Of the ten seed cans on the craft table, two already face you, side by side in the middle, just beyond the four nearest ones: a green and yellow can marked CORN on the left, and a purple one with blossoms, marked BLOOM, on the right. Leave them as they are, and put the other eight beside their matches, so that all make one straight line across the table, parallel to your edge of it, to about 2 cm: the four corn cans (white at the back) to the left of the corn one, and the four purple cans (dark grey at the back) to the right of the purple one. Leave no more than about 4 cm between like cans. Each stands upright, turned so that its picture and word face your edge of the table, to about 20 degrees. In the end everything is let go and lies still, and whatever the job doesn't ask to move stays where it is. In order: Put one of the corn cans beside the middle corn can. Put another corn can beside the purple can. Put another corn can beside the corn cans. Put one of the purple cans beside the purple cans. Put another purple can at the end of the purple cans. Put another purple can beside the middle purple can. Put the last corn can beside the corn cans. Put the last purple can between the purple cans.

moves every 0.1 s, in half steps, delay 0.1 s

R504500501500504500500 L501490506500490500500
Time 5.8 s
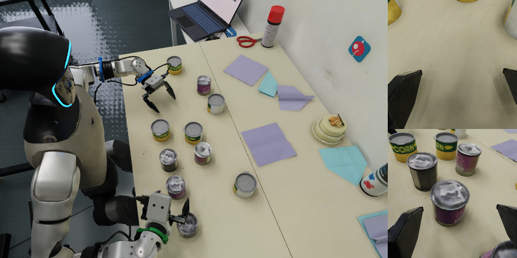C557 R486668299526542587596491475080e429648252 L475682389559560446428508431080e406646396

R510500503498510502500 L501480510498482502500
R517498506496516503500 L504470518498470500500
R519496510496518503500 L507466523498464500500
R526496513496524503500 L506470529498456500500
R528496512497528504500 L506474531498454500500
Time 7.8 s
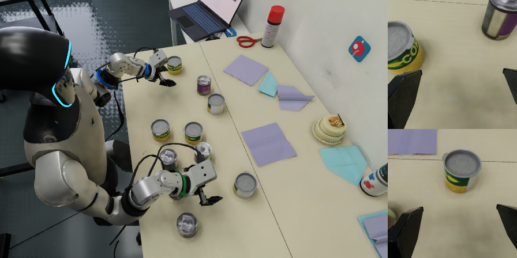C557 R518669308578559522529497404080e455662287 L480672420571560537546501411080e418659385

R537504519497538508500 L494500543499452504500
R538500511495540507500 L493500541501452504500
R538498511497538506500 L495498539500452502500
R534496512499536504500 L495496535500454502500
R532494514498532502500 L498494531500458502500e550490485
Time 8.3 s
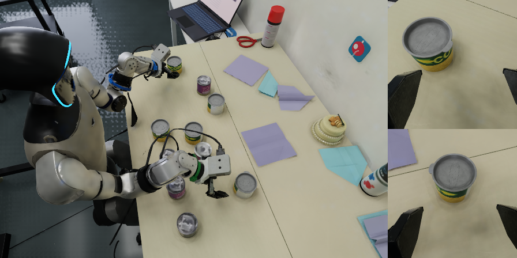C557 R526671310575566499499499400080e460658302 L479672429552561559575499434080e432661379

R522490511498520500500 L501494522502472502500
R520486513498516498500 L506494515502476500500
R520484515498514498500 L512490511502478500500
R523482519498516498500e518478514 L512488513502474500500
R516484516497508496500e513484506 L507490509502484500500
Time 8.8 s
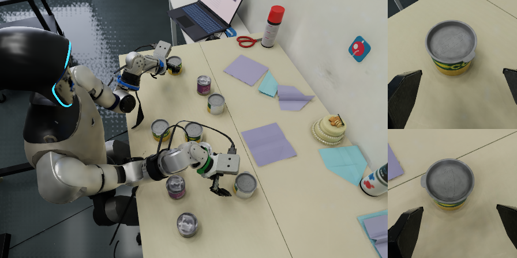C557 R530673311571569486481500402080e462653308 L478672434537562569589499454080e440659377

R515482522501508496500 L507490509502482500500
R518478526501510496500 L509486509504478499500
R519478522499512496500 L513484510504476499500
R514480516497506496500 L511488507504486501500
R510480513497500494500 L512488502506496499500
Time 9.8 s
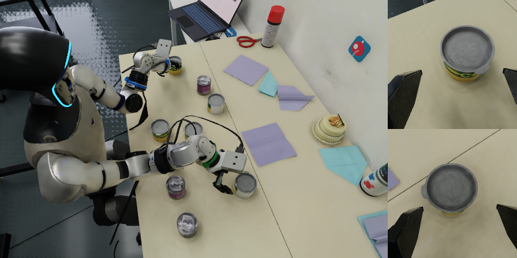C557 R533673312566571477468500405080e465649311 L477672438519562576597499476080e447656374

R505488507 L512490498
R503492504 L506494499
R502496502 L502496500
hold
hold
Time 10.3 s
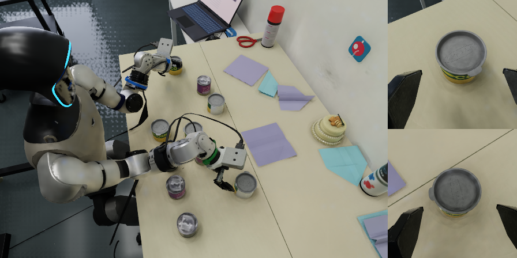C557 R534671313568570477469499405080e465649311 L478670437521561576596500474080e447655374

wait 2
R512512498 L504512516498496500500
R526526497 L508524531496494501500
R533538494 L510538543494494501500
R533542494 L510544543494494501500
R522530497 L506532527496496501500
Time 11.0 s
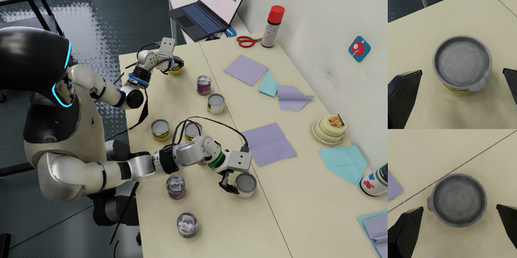C557 R537674312568569477469499405080e467648309 L479673442519562576597500476080e448654377

R516522498 L505524520
R514518496 L503520520
R511514494 L500516518
R508512497 L499510510
R504506497500500500460 L499504506500498500460
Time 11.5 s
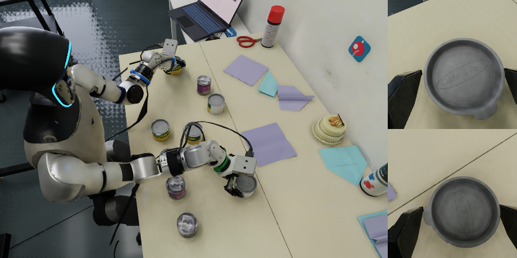C557 R542680311568570477469499405080e470646307 L481679447518564575597500477080e447652380

R502502498500500500460 L499502504500498500460
R502498498502500500460 L499500504500498500460
R502500498500500500460 L496500503500498500460
R502500498500500500460 L496500503500498500460
L496500503500498498460
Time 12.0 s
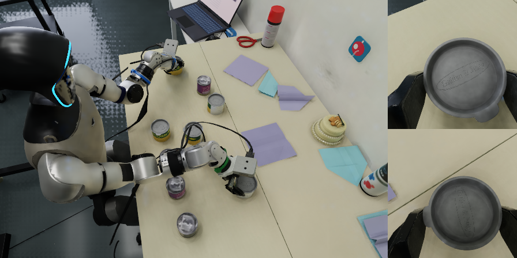C557 R542680311568570477469499405068e470646306 L481679448518564575597500477064e447652381

R500488498500496500490 L498490500500506500490
R500478500502490500490 L500478500500512500490
R499474506502486498490 L500478498500514500490
R497482510500486500490 L501486496500512500490
R496488515502486502490 L503494494498512500490
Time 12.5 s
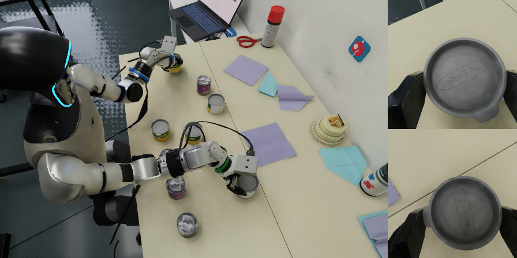C557 R542676311570569480474498403068e470646306 L480676448521564574596500473064e447652382

R494490517502488502490 L503494496500510500490
R496486517502488500490 L503492496500510500490
R496488517502488500490 L503494496500510500490
R496494513502492500490 L502496498500508500490
R499498506
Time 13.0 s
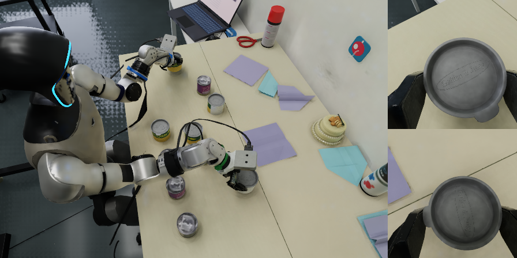C557 R541674313571569486482498402068e470646306 L481674447525564573594500467064e445652383

R499502504
R499504504
R499504504
R499504504
R499504504
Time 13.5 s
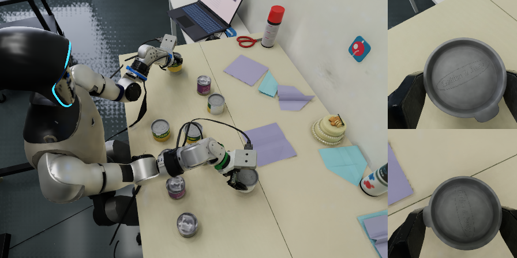C557 R542673314571569487483498401068e470646306 L481674447527564572594500465064e445652383

R498504502
hold
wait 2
R493488523500484502490 L501494494500512500490
R488474546500468500490 L503488490500524500490
R482464565500458500490 L506488483500534500490
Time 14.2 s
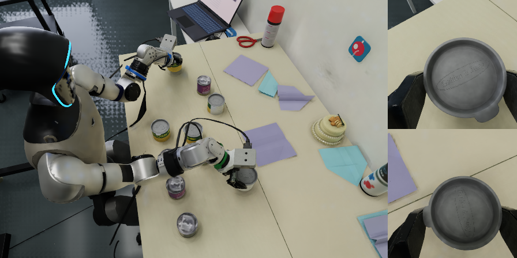C557 R541673316571570491488499401068e470646306 L481673447530564571592500461064e444653384

R482460573500456498490 L511490478498538500490
R487470552500468498490 L510494483498528498490
R485472556500470498490 L510496483498526498490
R482470565500466498490 L508500481498530498490
R484472559500470498490 L504498485500526498490
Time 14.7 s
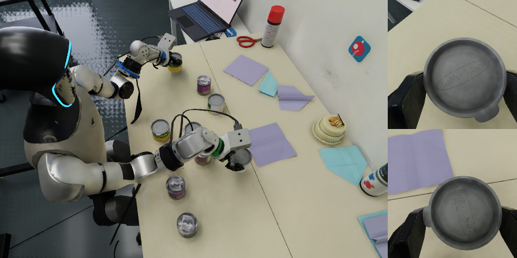C557 R537667330571570511516499401068e471645307 L482672444545564562580501440064e437653388

R480474561500470500490 L508498483498528498490
R477474568502468500490 L510498481498530498490
R478476565502470500490 L504500485498526498490
R474482564500468502490 L506500481497528496490
R471482570500466502490 L506498483499530496490
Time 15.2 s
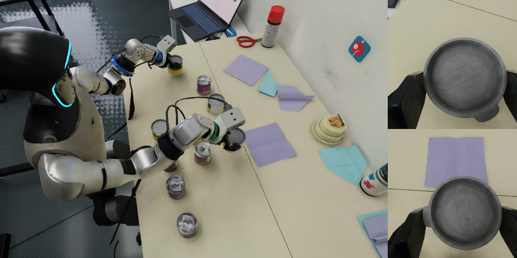C557 R532662344567569527539499408068e472641309 L483672439558565549564501424064e429652392

R472484564500470502490 L506496485499528496490
R470486565500470500490 L508494483499530496490
R467486569500466500490 L506496483499532496490
R472488560502470500490 L502496488499526496490
R468492561502468502490 L504496487497526496490
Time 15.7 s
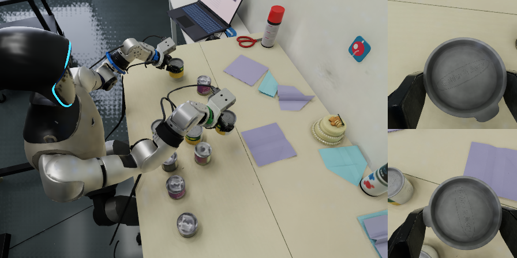C557 R525659358558570542561498421068e473636312 L485672434568565533543501410064e422649396

R462492566502466502490 L504494487497530496490
R469492555502472500490 L501494494499524496490
R464500551502470500490 L503494492499528494490
R457506556502464502490 L502494488499532494490
R467502543502472502490 L499492496499522496490
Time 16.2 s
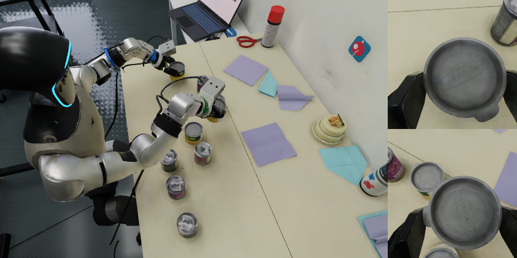C557 R518659369547570554576498436068e473633314 L486673430574566516522499402064e419646399

R463510539502470500490 L501494496499524496490
R453520543502464500490 L501494496499530496490
R447534539502456500490 L501498496501534496490
R445546529502456502490 L499504496501532496490
R468532516502472500490 L500498502501520496490
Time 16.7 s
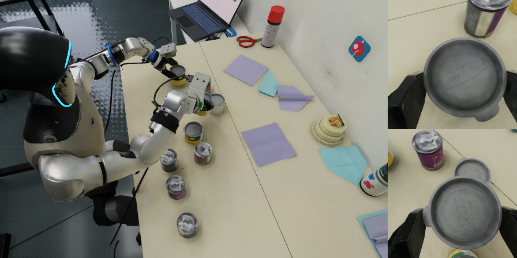C557 R507663379528570565592499461068e472633315 L486674425575566495495497400064e417642401

R475528509504476497490 L501498508503516496490
R477528507504478497490 L501500508503514496490
R476532505504478499490 L501502508503512496490
R487514506504486497490 L501498510501506496490
R492512503504490497490 L502496512501504496490
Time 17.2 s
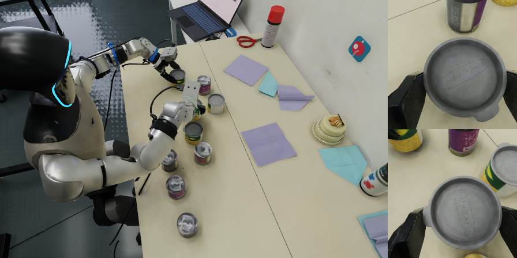C557 R498673381513571570598500482068e472637313 L487676422573565481478497403064e419641401

R496514501502492500490 L502498512501504496490
R494514501504492499490 L502498512501504496490
R498512500502494500490 L502498512501502494490
R496508501502494500490 L502498512501502494490
R502506500502496500490 L502496512
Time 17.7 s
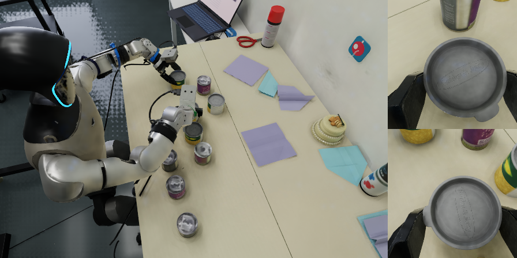C557 R495678381506571570600499492068e471639312 L487678422572565476471497404064e421641401

R502508502504494499490 L502500512501502496490
R506510499504496501490 L501504510499504496490
R506506501 L501504510
R508500501 L497502510
R508498499 L497502508
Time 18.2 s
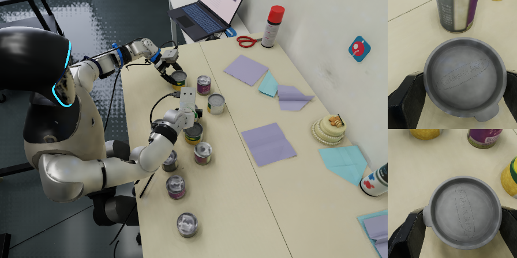C557 R495680381503570572600499497068e471640312 L487679422572564473465498406064e423641401

R506498497 L497502508498494500490
R506498497 L497502508498494500490
R506498497 L497502508498494500490
R506498497 L495502509498494500490
R504498499 L495502507
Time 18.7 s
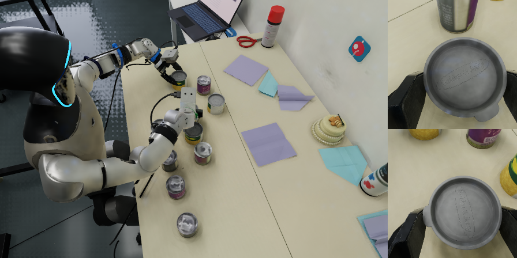C557 R495680381503570572600500496068e471640312 L487679422572564472466498406064e424641401

L497502504
L496502503
L498502502
hold
hold
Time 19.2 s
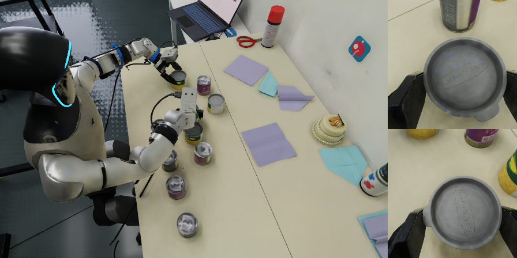C557 R495680381503570572600500496068e471640312 L487679422572564473467498406064e424641401

R500498500500500500514 L498500500500500500517
R500496500500500500512 L498498500500500500517
R499484496500498500510 L494486501500498500514
R499474490 L498464502503498496500
R496456472494498499500 L518454498503498494500
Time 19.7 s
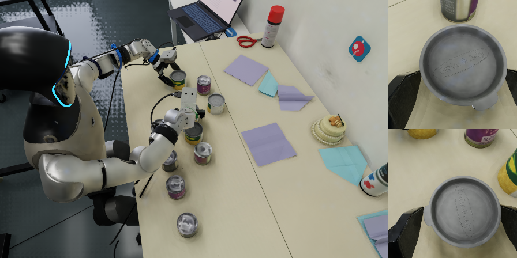C557 R496679380503570571600500496079e471639311 L484680423570566474469496405079e423641401

R492442459486500502500 L543448490503498492500
R488456469488498502500 L537462491501500494500
R481464466482498502500 L545472488
R480466456476498503500 L558478484501500496500
R476466443466498505500 L576476482504498497500
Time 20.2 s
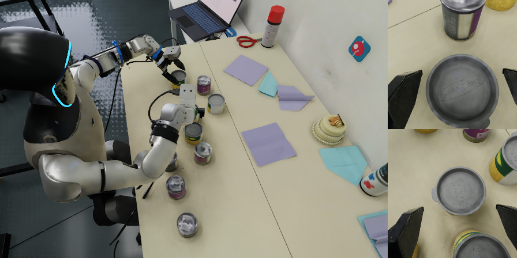C557 R495671372503577564600499496079e475636307 L491674421572565476471496404079e425639402

R471476437462498505500 L576482480502498502500
R478490453472498504500 L555484487
R476498445470498504500 L550480485504498503500
R473500435464496505500 L560470480
R479498446470496502500 L552470481504500499500
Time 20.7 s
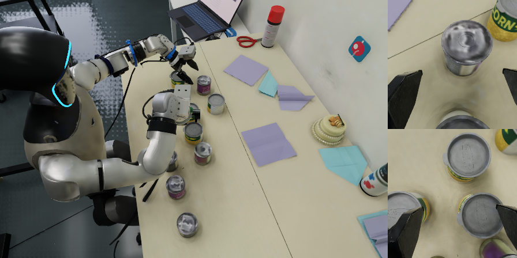C557 R490667360501590544600499498079e478629306 L505671417571566478473496404079e437637400

R474504443468496504500 L541472476502498502500
R469508432462496505500 L546464466504498499500
R472506443471498506500 L542464466
R470510441469500508500 L533468457504498497500
R473508435463500507500 L529470444504496497500
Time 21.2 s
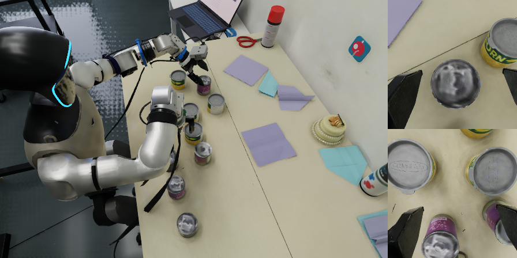C557 R486667348501597523600498502079e480619304 L513667412570568480476496403079e444635397

R476504429458500506500 L525474428504498497500
R480508438463502507500 L515482433501498496500
R485506451473504506500 L509488446501498494500
R491504465480504503500 L506490457501498492500
R493500475484504502500 L506490467501500492500
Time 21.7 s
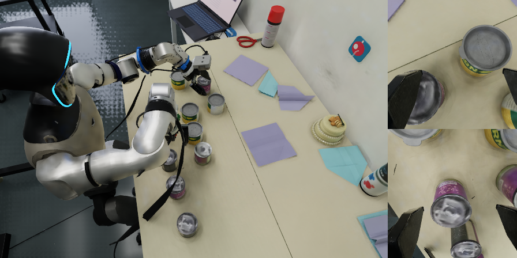C557 R481668335499600495600501504079e479610305 L515668400568571485481497402079e445640394

R498498482488504502500 L506490471501500492500
R498498486490504501500 L507490477501502492500
R498498488492504501500e491474507 L507490479501502494500
R499498490494504501500e489470508 L508488481501502494500
R499500490494504501500 L507488479501502494500
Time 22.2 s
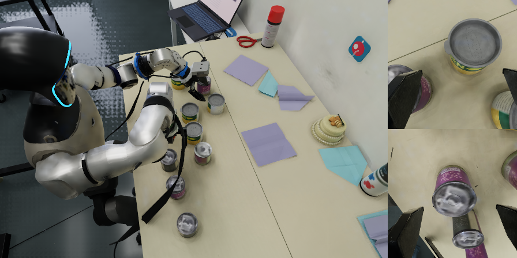C557 R481668331500599486600501505079e478607307 L513671396568572486483497401079e444644392

R497502490494504503500 L508490481501502492500
R499498494496504503500 L510488483501502492500
R502496498 L511484488501502492500
R504496497e494484503 L511480492501504492500
R506496499e494484503 L511480492501504492500
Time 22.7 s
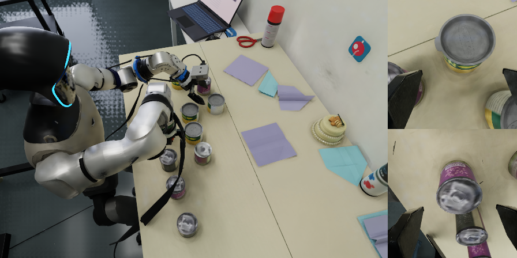C557 R479668330498598483600502505079e477605308 L513673394568572487484497401079e444646391

R504498499 L511480492501504492500
L513480492501504492500
L511484494501504494500
L507488495
L504492497
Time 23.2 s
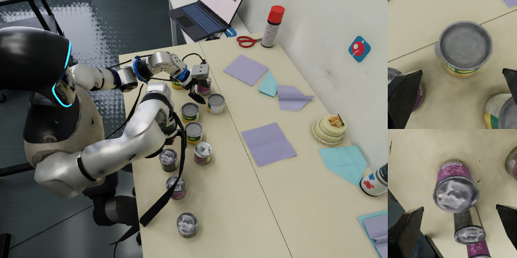C557 R480668330499598483600502504079e476603308 L514671393570570487483498401079e444646391

L502496500
hold
hold
hold
hold
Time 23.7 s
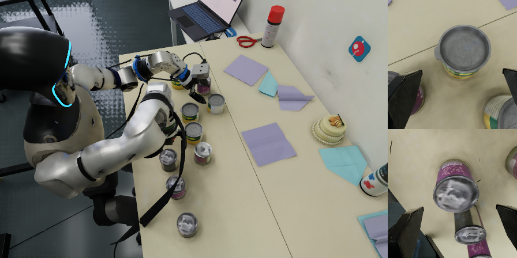C557 R480668330499598483600502503079e476603308 L514670393571570486483498402079e445646390

R498516500500496500500 L514514496501496506500
R496532499500490500500 L529526492501494510500
R494548499498488500500 L539538491502494512500
R496552497498486498500 L540546497504494512500
R500544498499490496500 L532540500503496508500
R502534498500494498500 L524534501503498506500
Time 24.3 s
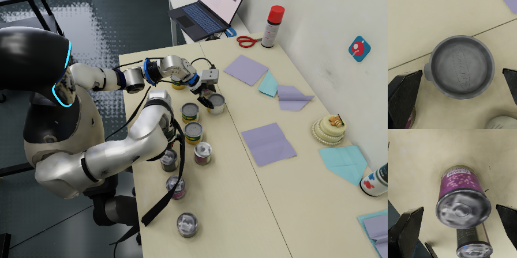C557 R479675330498598483600504507079e477607308 L521674390567573487485497401079e451643387

R500522500 L514522502
R502514500 L510514499
R502508500500498498460 L504506499504500499460
R500506500500498498460 L504502497504500499460
R498506500500498500460 L504500497502502500460
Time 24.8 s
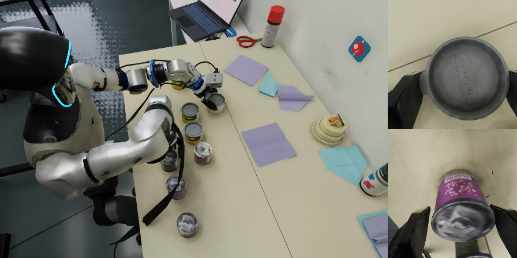C557 R479679329499598483600502509061e478610308 L524679391566574489487497401069e454642384

R498504500500498500460 L501500496502502500460
R498504500500498500460 L502500498502502500460
R498504500500498500460
R498494500500492500490 L498492498500494502490
R498482500500486500490 L500480500500488500490
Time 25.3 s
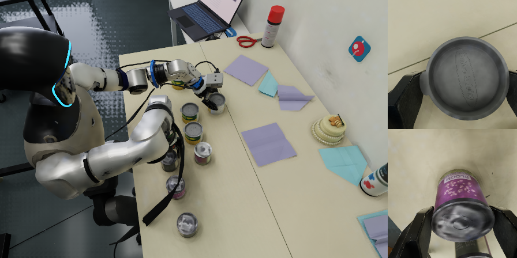C557 R479679329499598483600502509057e478610308 L524679391566574490486498401068e454642384

R504478499500484500490 L498468502500486498490
R508480501500486500490 L499466504498488498490
R510486499500488498490 L499470504498490498490
R510488501500490498490 L499476504498490500490
R510490501500490498490e492478503 L498478502498492498490
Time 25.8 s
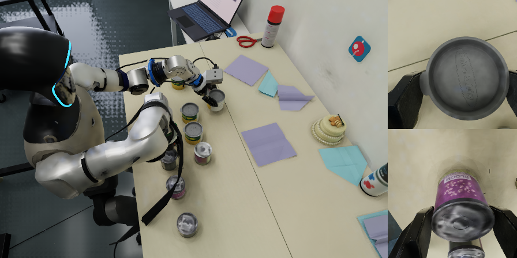C557 R480676329500599483598503519057e477607308 L524674392566575496496499400068e455642384

R510490501500490498490e493478505 L498480500498494498490
R508492499500492498490 L498480500498494498490
R506496497500494500490 L498484500498494498490
R508494499 L500488498
R506496499 L502492498
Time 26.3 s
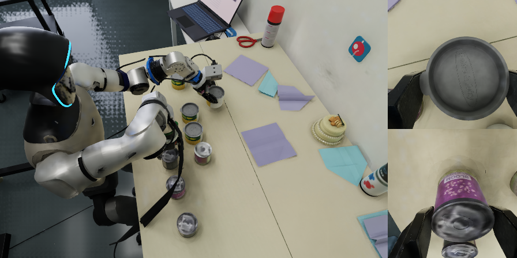C557 R481674329501599483597503524057e477604308 L523671393566575500501499400068e455641384

R504496499 L501496496
R504496499 L501498496
R504496499 L502498498
R504498499 L502498498
L502498498
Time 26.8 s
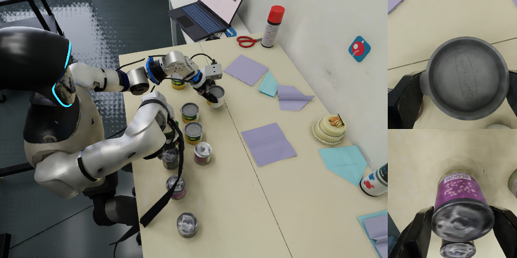C557 R482674329501599483597503524057e476604308 L523670393567575500501499400068e455641383

hold
hold
R514490496500486498490 L491472511500488500490
R527482492500472498490 L483446524500476500490
R527484494500474498490 L481450525500476502490
R529488490498470500490 L474456534500472502490
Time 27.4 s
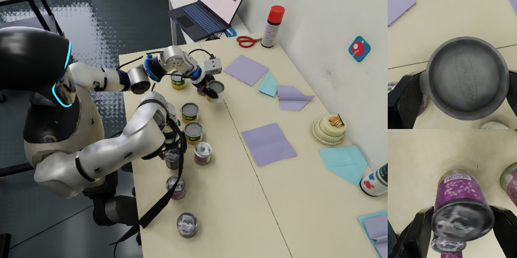C557 R485672328504599483595502533057e476601306 L522664395567574504509498400068e456640384

R532486484498466502490 L468456547501466504490
R532486484500468500490 L470460534498472502490
R531490478500466500490 L469466526492476499490
R536492471498464500490 L466474535494474499490
R535492473498468500490 L469476542496474501490
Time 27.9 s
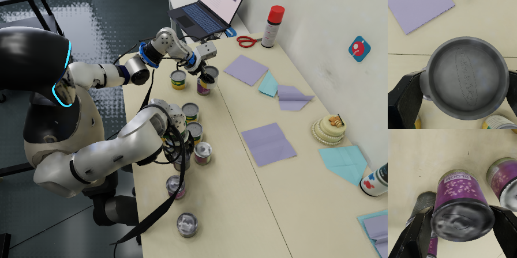C557 R491669325506599485586502551057e476597302 L517656404564574521530501405068e455635388

R539496473498466500490 L464488549496472503490
R544496468500464500490 L459492558496468503490
R544496470500468500490 L463492555498472500490
R544500470498468500490 L460500560498470502490
R544504470498466500490 L454506567500468502490
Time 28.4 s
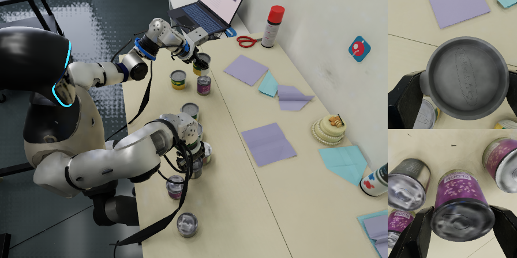C557 R501667317510599487569502572057e476596293 L509651417558574535553499415068e452633392

R542504470500468498490 L458508562498470502490e466500529
R536504471500468500490 L456512564500468502490e460500532
R534506469498464500490 L458518560498466502490
R531506472498468500490 L466522547498472500490
R526508470498466500490e504520471 L461522554498468500490
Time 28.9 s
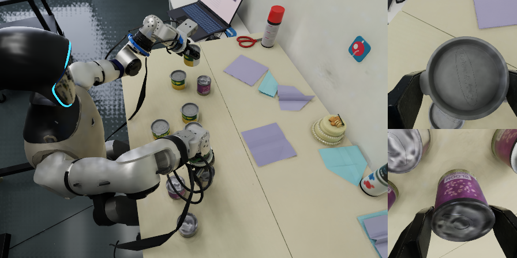C557 R510668311513599490549502587057e477598286 L500652430547574548572499430068e447634396

R524508469500464500490e504522471 L452528565500462502490
R521504475500470498490 L457526556500468502490
R519506479500466498490 L455534552502466502490
R519512475502462500490 L451540553502460502490
R515510476500470500490 L461532542502468502490
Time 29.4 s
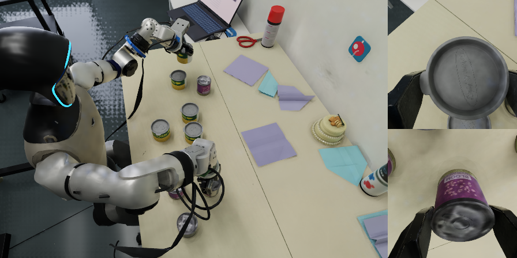C557 R514669305515599493529503596057e478601282 L493657440537574556585499447068e443635398

R511512474500468500490 L462540533500468502490
R511516474500464500490 L458552530501464504490
R509514479498474500490 L463544523501470504490
R508514481498476500490 L468538516502474502490
R506518485500478500490 L467540510503476504490
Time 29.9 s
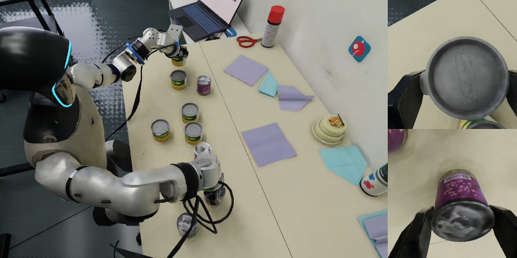C557 R517673299516599497502502600057e478604279 L485667447521574563595498470068e441640397

R504518483500478502490 L469540508503476504490
R505512489500486500490 L477522511504484501490
R503510494500488500490 L481518507504486501490
R503512496500490500490 L480520505503488504490
R503512496500490500490 L482522502503488504490
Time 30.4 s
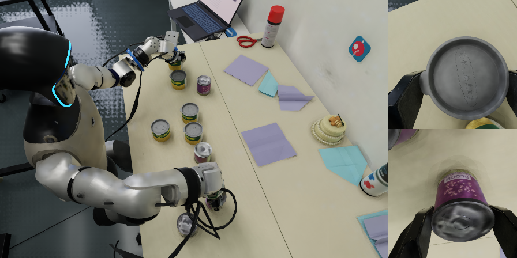C557 R518676297516599499489502599057e478606279 L482673447513574566598498483068e440644394

R503510496500490500490 L480518505503490504490
R501508496500492500490 L480520503503490506490
R502508498 L482514504503492506490
R502510500500494502490 L486514504503492504490
R500514500500494502490 L487518506503492506490
